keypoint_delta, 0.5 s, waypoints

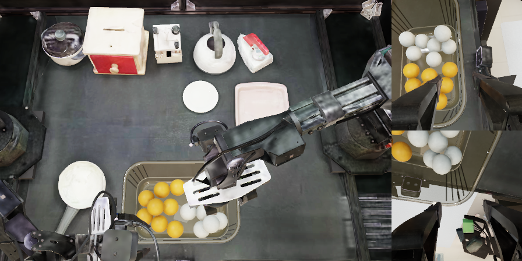R 71 678 101, 7 98 -19, 95 -1 30, 48. L -89 684 37, 70 71 9, 2 10 -99, 35. Camera 867, 1 93 35, 100 -1 0

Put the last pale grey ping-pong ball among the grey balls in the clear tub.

R500500500496500499504500501 L482460495501499493502499502
